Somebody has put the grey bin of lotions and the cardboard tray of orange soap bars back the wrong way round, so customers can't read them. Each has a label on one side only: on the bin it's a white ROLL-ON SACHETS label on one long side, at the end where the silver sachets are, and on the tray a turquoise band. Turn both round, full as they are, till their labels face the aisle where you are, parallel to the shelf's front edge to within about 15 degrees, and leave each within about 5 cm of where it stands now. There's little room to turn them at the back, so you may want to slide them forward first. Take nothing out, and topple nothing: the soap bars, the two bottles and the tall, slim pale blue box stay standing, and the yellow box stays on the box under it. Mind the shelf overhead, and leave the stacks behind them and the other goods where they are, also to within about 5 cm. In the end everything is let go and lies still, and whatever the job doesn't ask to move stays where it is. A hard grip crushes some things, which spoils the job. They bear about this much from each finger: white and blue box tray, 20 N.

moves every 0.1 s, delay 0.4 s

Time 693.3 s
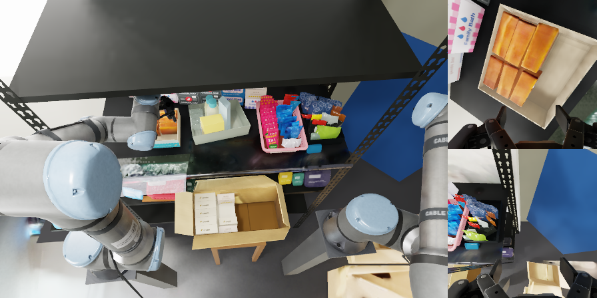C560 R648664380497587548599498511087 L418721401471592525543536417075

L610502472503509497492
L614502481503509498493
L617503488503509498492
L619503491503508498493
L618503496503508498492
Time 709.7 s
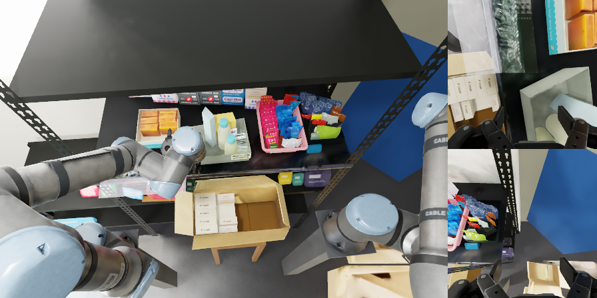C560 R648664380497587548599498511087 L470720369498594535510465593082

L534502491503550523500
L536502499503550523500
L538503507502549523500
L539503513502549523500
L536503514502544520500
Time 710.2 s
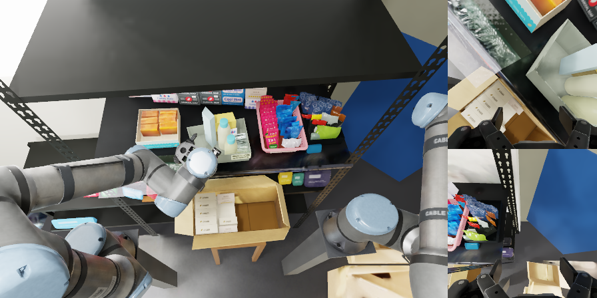C560 R648664380497587548599498511087 L478721359495592540563472573085

L532503515502539518500
L525502512502530514500
L519501510501523511500
L513501506501515507500
L508500504501509504500
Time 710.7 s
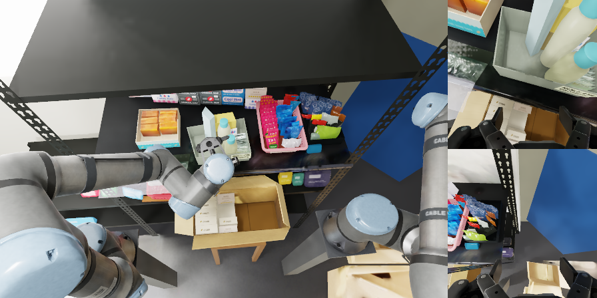C560 R648664380497587548599498511087 L489722360496589545595489531085

L505500502500504502500
L503500501
hold
hold
hold
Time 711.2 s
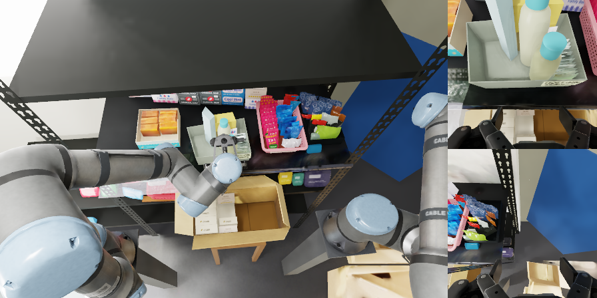C560 R648664380497587548599498511087 L494722363497588547600499508085

hold
hold
hold
hold
L499504503501500500500
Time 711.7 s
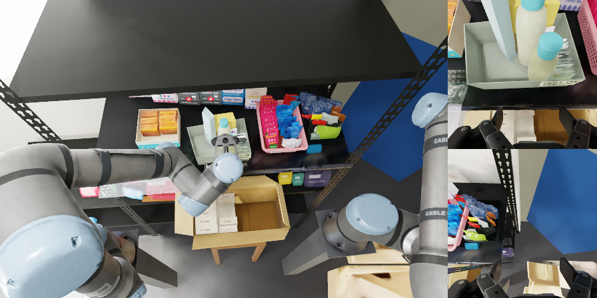C560 R648664380497587548599498511087 L495722363497589546600500507085

L499508506502500500500
L500519515504501500500
L499530522506501501500
L499532527506500501500
L499532529506500501500
L497523528504500500500
L495515526
L495508524
L495503523
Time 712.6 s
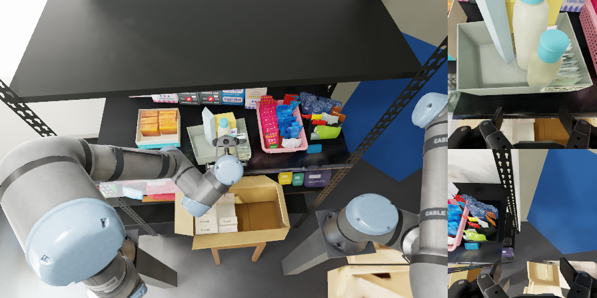C560 R648664380497587548599498511087 L495728368497586550600500507085

L496501524
L496499527
L497498530
L497498532
L497498533
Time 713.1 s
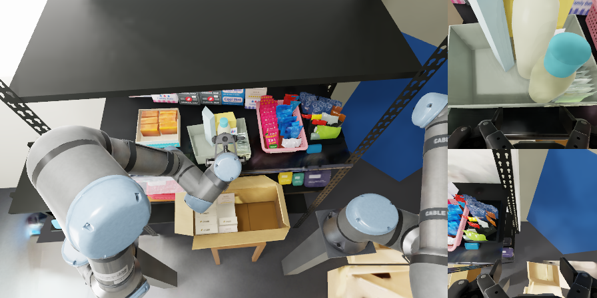C560 R648664380497587548599498511087 L494733375496585552600500507085

L497498533
L497498533
L497497533
L497497533
L497497533
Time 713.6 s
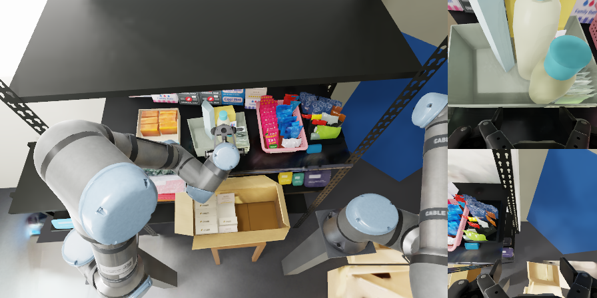C560 R648664380497587548599498511087 L493733384497585552600500507085

L497498530
L498499527
L498499519
L499499513
L499500507
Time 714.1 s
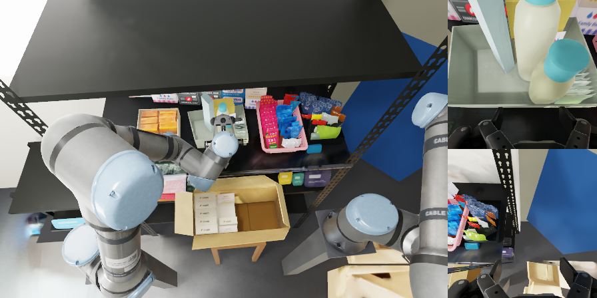C560 R648664380497587548599498511087 L493732394497585553600500507085

L500500504
L500500502
hold
hold
hold
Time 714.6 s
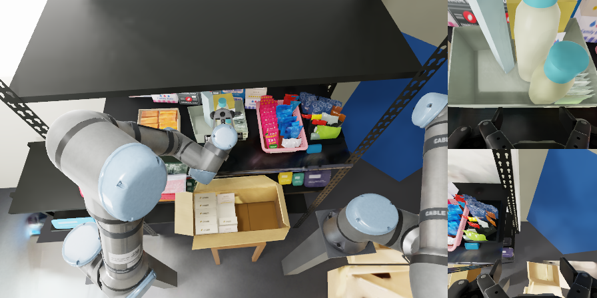C560 R648664380497587548599498511087 L492732399497585553600500507085

L500499497
L500497493
L501492483
L502488473
L502484465
L503482461
L502484465
L502486471
L501491480
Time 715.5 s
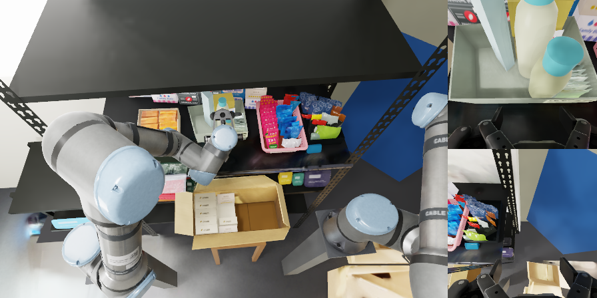C560 R648664380497587548599498511087 L492730396497585552600500507085

L500494487
L500496493
L500498496
L500498497
L500499498
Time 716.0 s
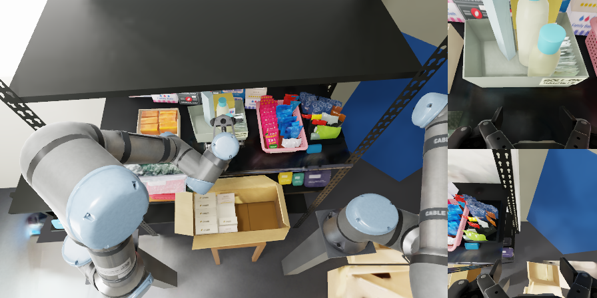C560 R648664380497587548599498511087 L493726387497585552600500507085

hold
hold
hold
hold
hold
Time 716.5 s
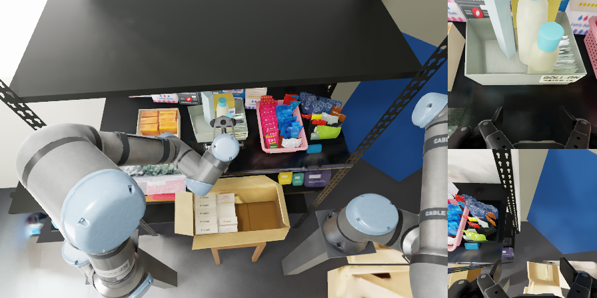C560 R648664380497587548599498511087 L493725386497585552600500507085

hold
hold
hold
hold
hold
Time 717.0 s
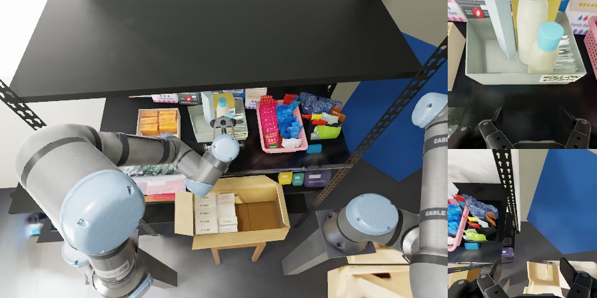C560 R648664380497587548599498511087 L493725386497585553600500507085

hold
hold
hold
hold
hold
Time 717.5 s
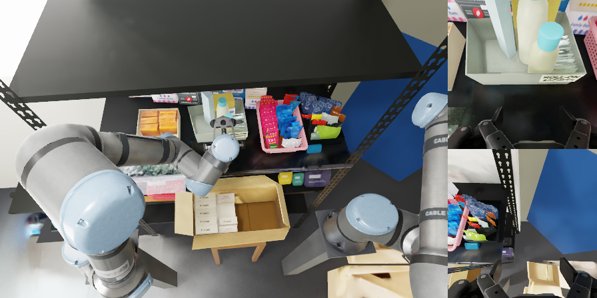C560 R648664380497587548599498511087 L493725386497585553600500507085

hold
hold
hold
hold
hold
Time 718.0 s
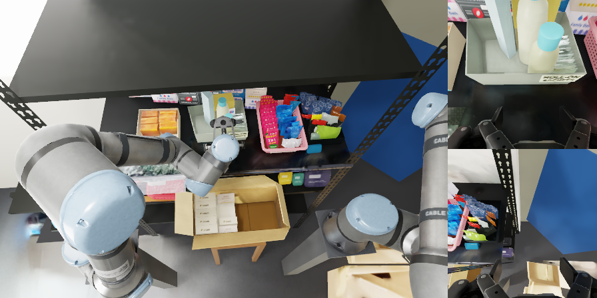C560 R648664380497587548599498511087 L493725386497585553600500507085

done
